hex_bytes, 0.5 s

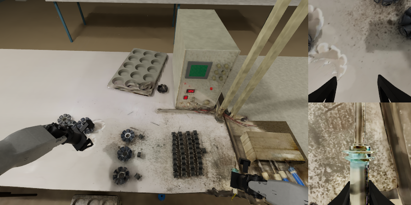R 410 831 197, 11 94 33, 96 -1 -29, 23. L -349 755 366, 25 93 28, 74 0 -68, 55. Base. Camera 861, 0 76 65, 100 0 0

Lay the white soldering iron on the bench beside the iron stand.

A5B6008D87A9825923FFF800800800800800800627800800800
